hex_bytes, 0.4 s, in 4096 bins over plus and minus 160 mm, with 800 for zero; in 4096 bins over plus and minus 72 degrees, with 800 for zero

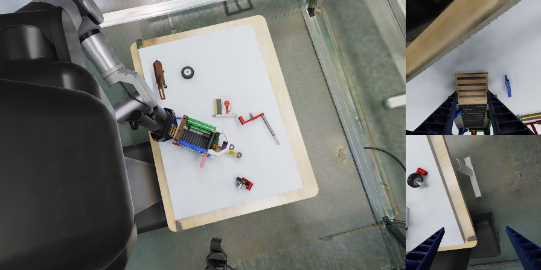R 47 843 -238, 20 96 20, -4 21 -98, 103. L -115 978 180, 24 97 -8, 34 0 94, 48. Camera 995, 0 99 17, 100 0 0

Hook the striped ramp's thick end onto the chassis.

80080080080080080000281E80B7F880080080064F
